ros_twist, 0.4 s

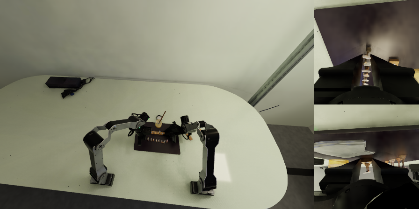R 335 -63 14, 1 85 -52, -100 2 1, 21. L 275 74 34, 1 -25 -97, 100 -1 1, 13. Camera -104 -19 905, 63 3 -78, 8 -100 3

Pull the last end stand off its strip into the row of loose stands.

right_twist: {linear: {x: -0.002, y: 0.005, z: 0.001}, angular: {x: 0.00, y: 0.00, z: 0.02}}
right_gripper: {position: 0.038}
left_twist: {linear: {x: 0.000, y: -0.001, z: -0.002}, angular: {x: 0.00, y: -0.01, z: 0.01}}
left_gripper: {position: 0.032}
